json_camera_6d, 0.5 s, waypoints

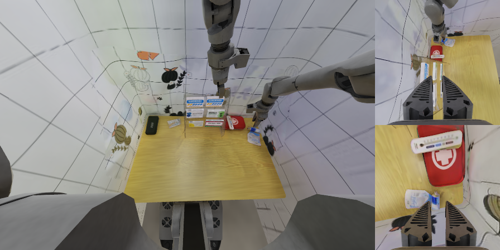R 527 -13 826, 22 52 82, 21 -85 48, 49. L 174 -167 555, 27 38 88, 3 91 -40, 31. Base. Head 0 53. Camera 745, 0 -60 -80
{"right": {"position": [0.527, -0.013, 0.826], "rotation": [-0.953, -0.061, 0.297, 0.206, -0.850, 0.484], "gripper": 0.049}, "left": {"position": [0.174, -0.167, 0.555], "rotation": [0.962, -0.138, -0.236, 0.032, 0.914, -0.405], "gripper": 0.031}, "base": [0.000, 0.000, 0.000], "head": [0.000, 0.931]}

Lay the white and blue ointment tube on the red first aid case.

{"right": {"position": [0.546, 0.021, 0.873], "rotation": [-0.952, -0.103, 0.288, 0.241, -0.832, 0.499], "gripper": 0.050}, "left": {"position": [0.174, -0.167, 0.555], "rotation": [0.962, -0.136, -0.236, 0.031, 0.914, -0.404], "gripper": 0.031}, "base": [0.000, 0.000, 0.000], "head": [0.000, 0.930]}
